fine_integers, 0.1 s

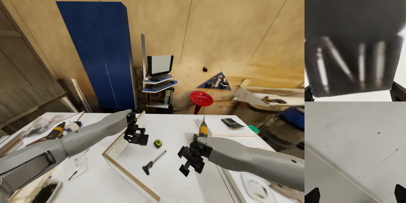R 366 -166 204, 0 1 -100, 71 71 0, 88. L 540 215 202, -12 3 -99, -97 19 13, 87. Base. Camera 153 59 821, 82 0 -58, 0 -100 0
36642,-16581,20408,-12003,-29016,-80,8841,53962,21528,20220,19481,-23616,-1546,8738,0,0,0

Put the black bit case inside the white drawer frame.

36641,-16577,20415,-11994,-29019,-60,8962,55218,21512,18639,19896,-23807,-924,6023,0,0,7
